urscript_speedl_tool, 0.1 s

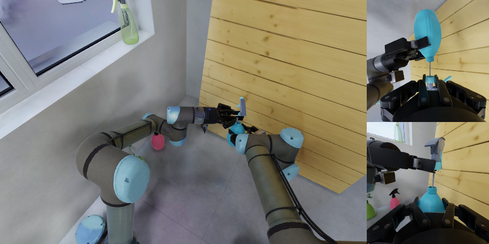R 254 753 606, -44 23 87, 89 -4 46, 71. L 249 655 603, 98 13 12, -13 0 99, 28. Camera 1083, 0 76 65, 100 0 0

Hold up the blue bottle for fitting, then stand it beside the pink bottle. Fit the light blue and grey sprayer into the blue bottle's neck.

speedl(in_tool([0.006, 0.000, -0.002, 0.00, 0.00, 0.00]), a=5) # right
rq_move(165) # right
speedl(in_tool([0.008, -0.004, -0.002, 0.00, 0.00, 0.00]), a=5) # left
rq_move(255) # left
